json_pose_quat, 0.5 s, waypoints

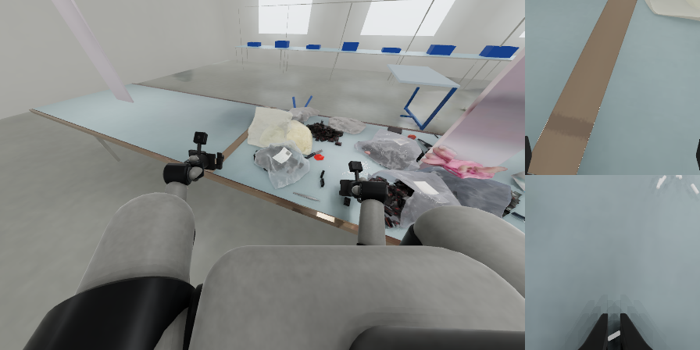R 498 -312 14, 69 -5 -72, -8 -100 -1, 6. L 580 281 126, 88 -15 -44, -17 -99 0, 89. Base. Camera 62 58 534, 70 0 -71, 0 -100 0
{"right": {"position": [0.498, -0.312, 0.014], "rotation": [0.012, 0.926, -0.039, 0.375], "gripper": 0.006}, "left": {"position": [0.580, 0.281, 0.126], "rotation": [0.045, 0.847, -0.072, 0.525], "gripper": 0.089}, "base": [0.000, 0.000, 0.000]}

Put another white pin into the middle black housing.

{"right": {"position": [0.501, -0.299, 0.039], "rotation": [-0.040, 0.922, 0.087, 0.374], "gripper": 0.000}, "left": {"position": [0.581, 0.281, 0.125], "rotation": [0.039, 0.849, -0.067, 0.522]}, "base": [0.000, 0.000, 0.001]}
